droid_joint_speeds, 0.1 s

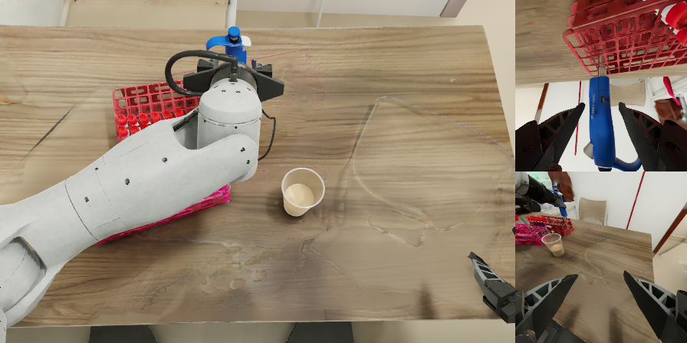R joints -123 -79 152 -121 1 27 80, 265 -400 156, 77 31 -56, 38 -92 1, 82. L joints 40 -75 -22 -87 97 -23 -66, 585 -32 145, 81 -6 -58, 8 100 1, 61. Camera 100 -14 846, 38 -6 -92, -3 -100 5

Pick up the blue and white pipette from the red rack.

[0.00, 0.00, 0.00, 0.00, 0.00, 0.00, 0.00, 0.00, 0.00, 0.00, 0.00, 0.00, 0.01, 0.00, 0.01, 0.32]
